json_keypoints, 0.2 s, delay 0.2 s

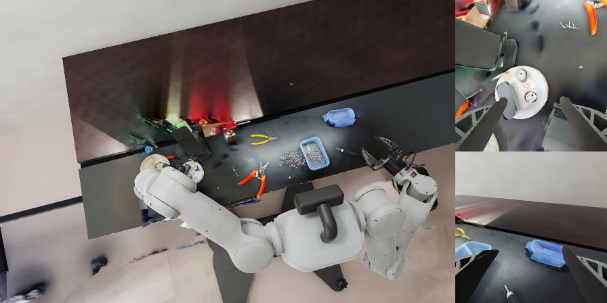R 255 -413 162, 90 34 -26, 35 -94 -2, 82. L 324 363 103, 18 -43 -89, -92 -40 0, 70. Camera 47 249 1413, 25 -6 -97, -25 -97 0
{"right": {"points": [146.2, -453.2, 193.2, 237.0, -364.7, 162.4, 272.4, -460.6, 160.9]}, "left": {"points": [301.9, 414.1, 209.2, 282.3, 345.3, 102.9, 364.8, 380.9, 102.6]}}

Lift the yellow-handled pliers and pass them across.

{"right": {"points": [179.1, -415.3, 188.4, 263.9, -336.8, 144.9, 292.0, -387.8, 146.7]}, "left": {"points": [302.1, 414.0, 209.3, 282.2, 345.2, 103.0, 365.0, 380.9, 102.6]}}
